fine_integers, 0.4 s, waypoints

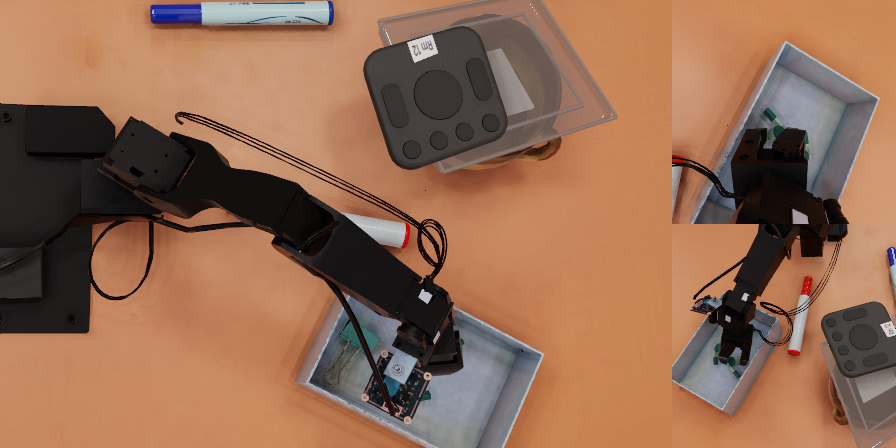R 188 -127 34, 36 -25 -90, -5 -97 24, 16. Camera -23 -113 704, 21 12 -97, 98 -5 20
18821,-12746,3367,28379,-82,5428,1552

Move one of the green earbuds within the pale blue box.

16633,-11160,4098,27789,10421,1638,0
